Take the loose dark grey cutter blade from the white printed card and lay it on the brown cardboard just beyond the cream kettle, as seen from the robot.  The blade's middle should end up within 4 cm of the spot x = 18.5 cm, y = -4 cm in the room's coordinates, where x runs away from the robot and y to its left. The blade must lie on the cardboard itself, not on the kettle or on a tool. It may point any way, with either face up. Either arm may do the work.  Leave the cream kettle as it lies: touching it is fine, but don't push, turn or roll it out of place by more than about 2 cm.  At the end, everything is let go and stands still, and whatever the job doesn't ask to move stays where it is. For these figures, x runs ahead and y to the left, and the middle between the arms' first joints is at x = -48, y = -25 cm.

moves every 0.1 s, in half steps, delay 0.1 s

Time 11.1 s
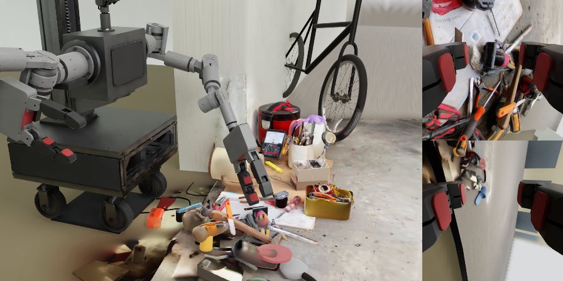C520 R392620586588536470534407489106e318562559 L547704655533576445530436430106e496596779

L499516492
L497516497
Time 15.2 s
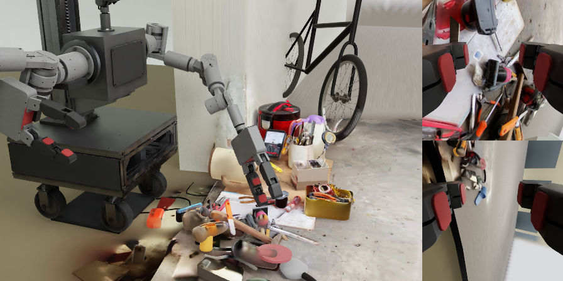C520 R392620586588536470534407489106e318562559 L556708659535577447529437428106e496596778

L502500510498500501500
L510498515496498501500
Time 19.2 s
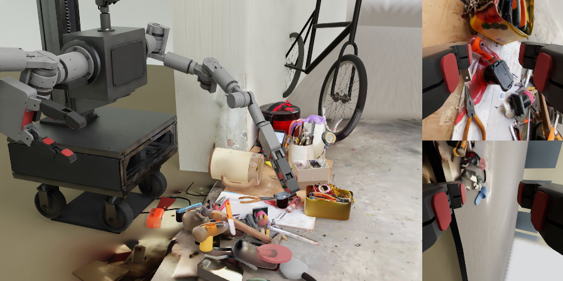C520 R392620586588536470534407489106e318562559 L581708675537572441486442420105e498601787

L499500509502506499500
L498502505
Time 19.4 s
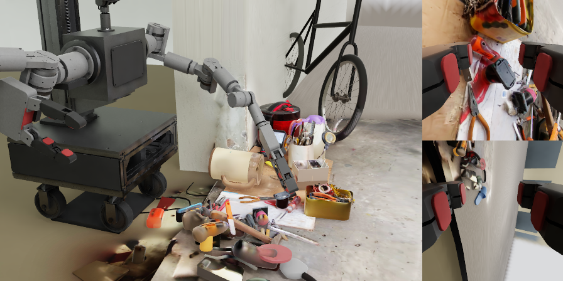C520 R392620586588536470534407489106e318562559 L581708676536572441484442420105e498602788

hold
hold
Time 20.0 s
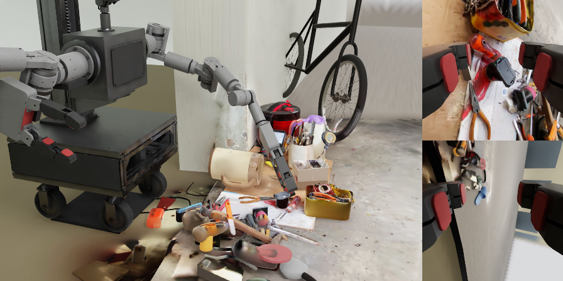C520 R392620586588536470534407489106e318562559 L580707676535573441484443420106e499600789

L502484495498496501500
L498494490499490503500
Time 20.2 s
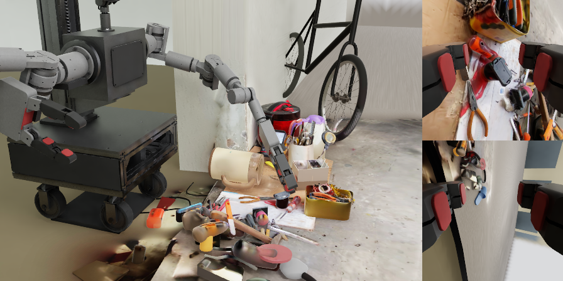C520 R392620586588536470534407489106e318562559 L580704676535573441485442420106e500598790

L496498484500486504500
L498494482500486504500
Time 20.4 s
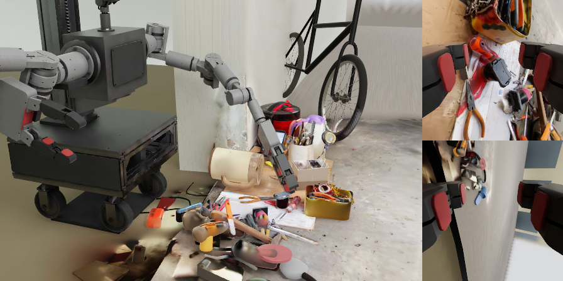C520 R392620586588536470534407489106e318562559 L580705676537574443491442419106e500596789

L496496482498486505500
L496500484498486505500
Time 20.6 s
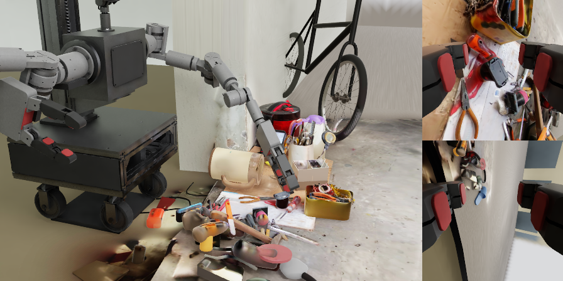C520 R392620586588536470534407489106e318562559 L579704674538574445496441419106e500595787

L494506485498488507500
L497512491500494504500
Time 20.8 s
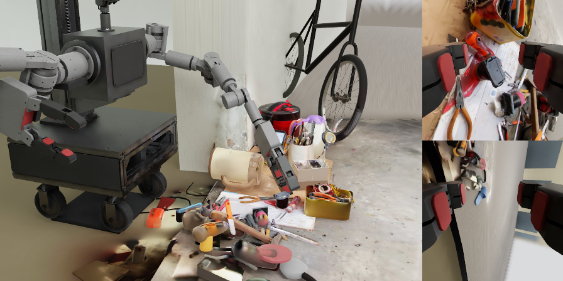C520 R392620586588536470534407489106e318562559 L579705673539574446501441419106e499595784

L497514497
L500514500
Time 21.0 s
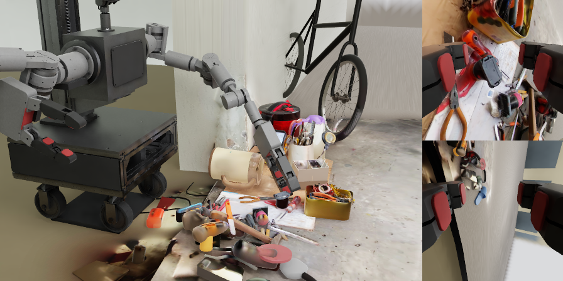C520 R392620586588536470534407489106e318562559 L578706671539575447503441419106e498596782

L501514502
L502510510
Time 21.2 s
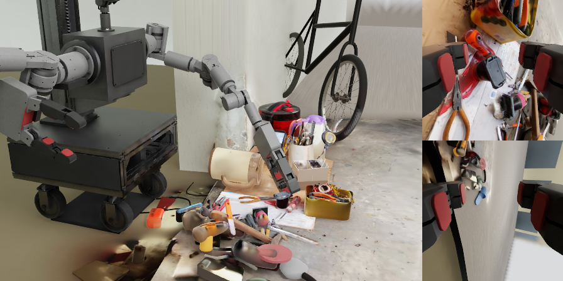C520 R392620586588536470534407489106e318562559 L579707672540575447503441419106e497597782

L503506520501502502500
L503506526501504504500
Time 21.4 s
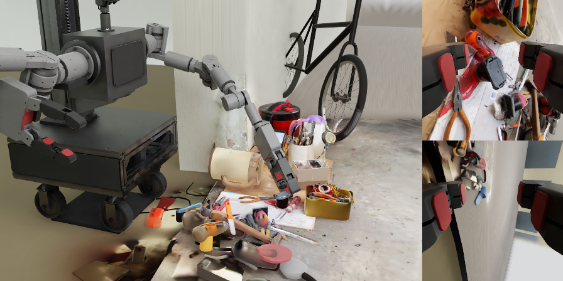C520 R392620586588536470534407489106e318562559 L579707672539575446502441419106e497597782

L502508533503504503500
L502506533501504504500
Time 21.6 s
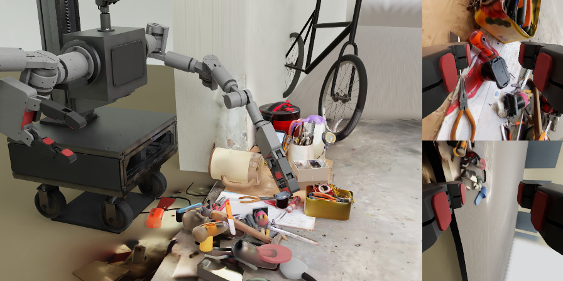C520 R392620586588536470534407489106e318562559 L579708675538575446501441419106e498598785

L504506533502506506500
L498504529502506506500
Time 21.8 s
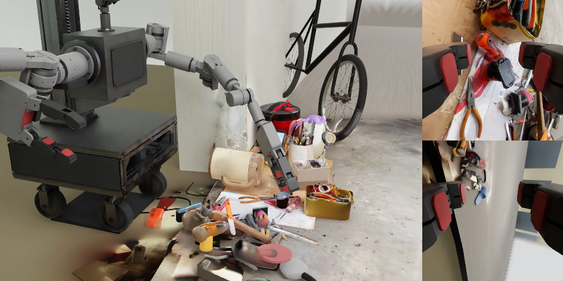C520 R392620586588536470534407489106e318562559 L580708679535576446500442418106e499598787

L496502529500504506500
L494502530500504506500
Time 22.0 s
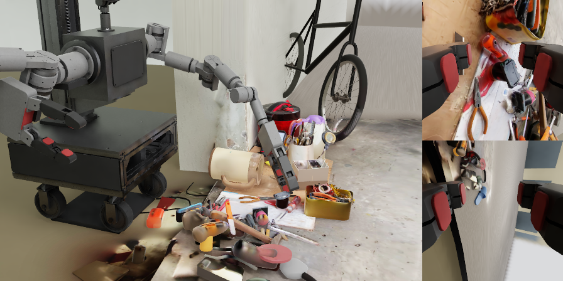C520 R392620586588536470534407489106e318562559 L580709682533577446499443418105e499599789

L492502531500502506500
L492502531500502506500
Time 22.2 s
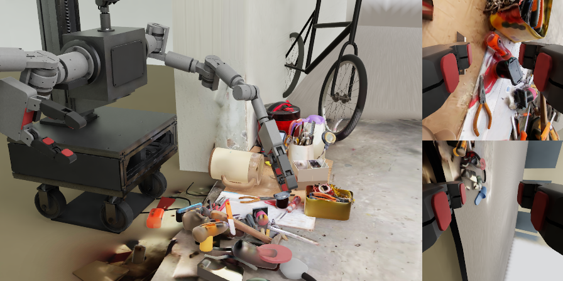C520 R392620586588536470534407489106e318562559 L579709685530578445500443418105e500599791

L492500531500504506500
L490502529500504506500
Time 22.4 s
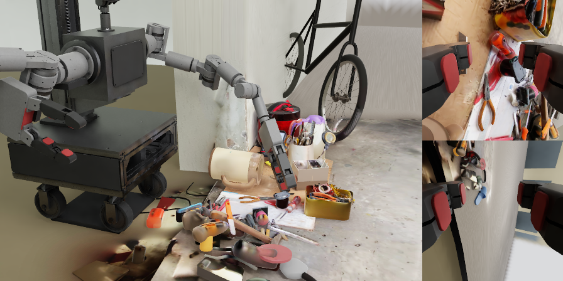C520 R392620586588536470534407489106e318562559 L578709688528579445500443418105e501598794

L490502529498502507500
L487502528499502509500
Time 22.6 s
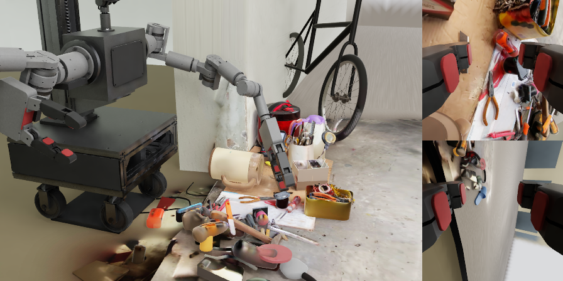C520 R392620586588536470534407489106e318562559 L577709692525579445500443418105e501599797

L487500528499502509500
L487500524499500509500
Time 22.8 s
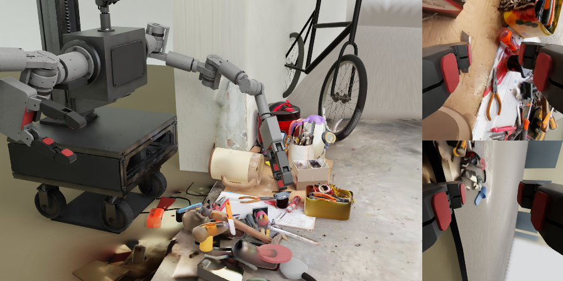C520 R392620586588536470534407489106e318562559 L576709695522580444501442418106e502599799

L489502523500500506500
L491502516500500504500
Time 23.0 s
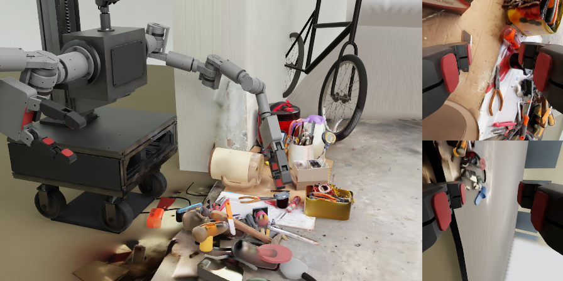C520 R392620586588536470534407489106e318562559 L575709697520580444503442418106e502599800

L494500513
L496500506
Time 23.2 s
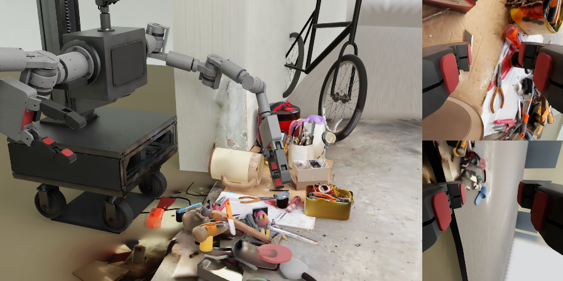C520 R392620586588536470534407489106e318562559 L574709699519580444504442419106e502599802

hold
hold
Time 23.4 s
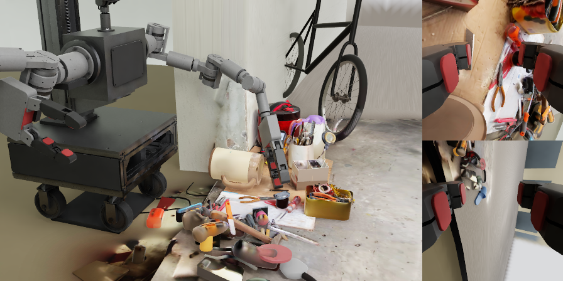C520 R392620586588536470534407489106e318562559 L573709699519581444504442419106e502599803

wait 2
L499490498
L501480497501500502500
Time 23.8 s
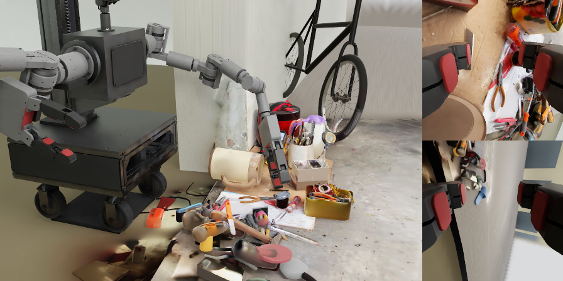C520 R392620586588536470534407489106e318562559 L573709699518581444504442419106e503598803

L500472494e505482490
L495468487503500501500
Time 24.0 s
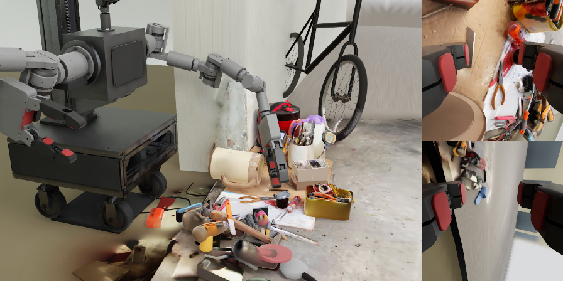C520 R392620586588536470534407489106e318562559 L573708700518581445505443418106e503597803

L491460482504500500500
L488448474506500498500
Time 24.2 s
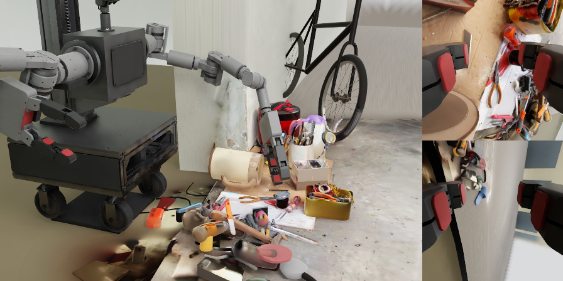C520 R392620586588536470534407489106e318562559 L572704699518582445506444418106e504594802

L475442473508500497500
L470436477508500497500
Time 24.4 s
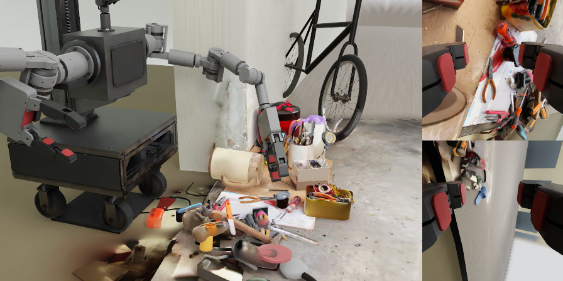C520 R392620586588536470534407489106e318562559 L570699695518583447506446416106e505589802

L470442481
L467452485504500499500
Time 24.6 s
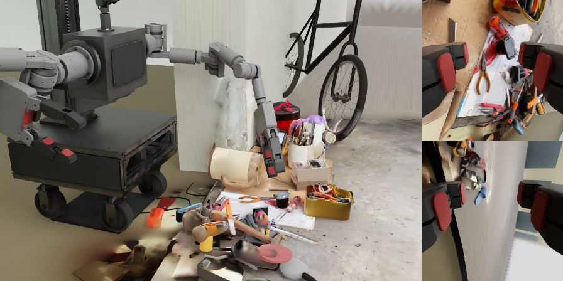C520 R392620586588536470534407489106e318562559 L565690692518584449505448415106e506582802

L478466491
L485478495504500499500
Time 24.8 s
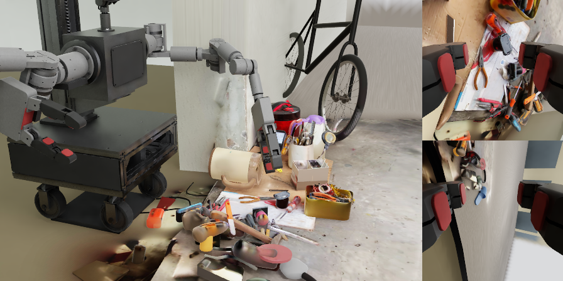C520 R392620586588536470534407489106e318562559 L562688691518585450505449414106e506579802

L495488498
hold
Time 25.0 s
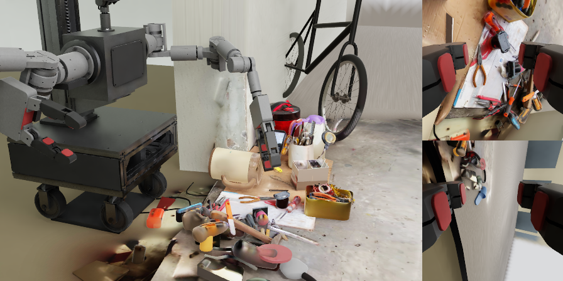C520 R392620586588536470534407489106e318562559 L561686691519585451505450414106e506577802

hold
hold
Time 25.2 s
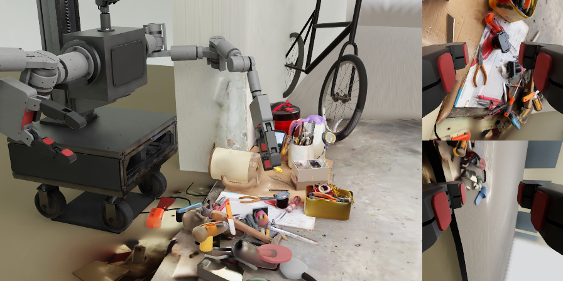C520 R392620586588536470534407489106e318562559 L561686691519586452505450413106e506577802

hold
hold
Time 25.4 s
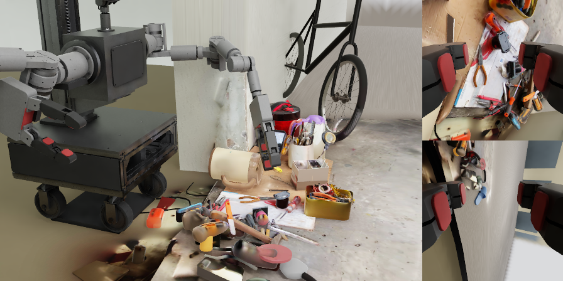C520 R392620586588536470534407489106e318562559 L561686691519586452505450413106e506577802

hold
hold
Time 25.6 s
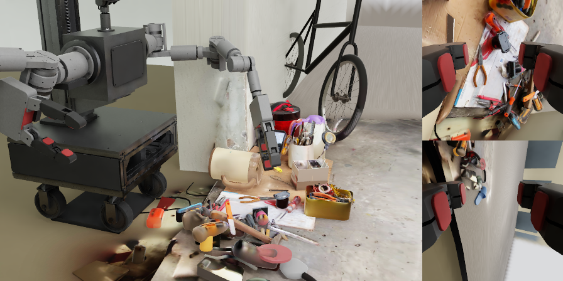C520 R392620586588536470534407489106e318562559 L561686691519586452505450413106e506577802

hold
hold
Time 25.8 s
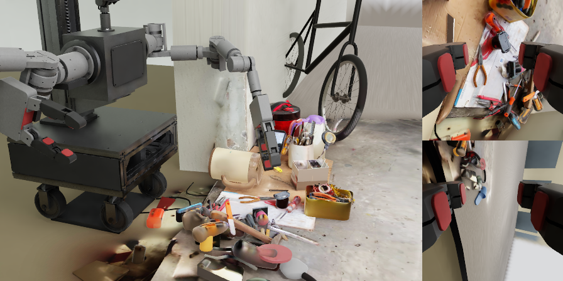C520 R392620586588536470534407489106e318562559 L561686691519586452505450413106e506577802

hold
hold
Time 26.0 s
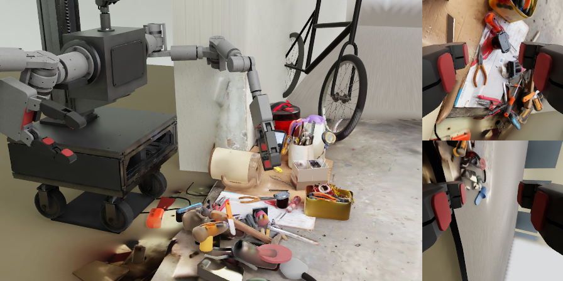C520 R392620586588536470534407489106e318562559 L561686691519586452505450413106e506577802

hold
hold
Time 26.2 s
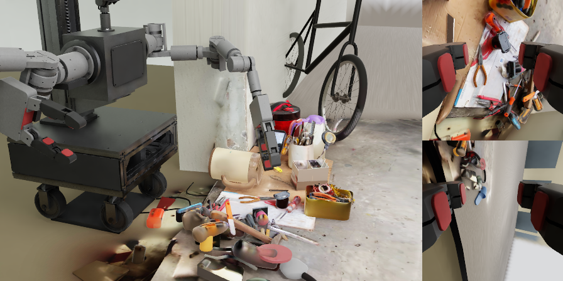C520 R392620586588536470534407489106e318562559 L561686691519586452505450413106e506577802

done
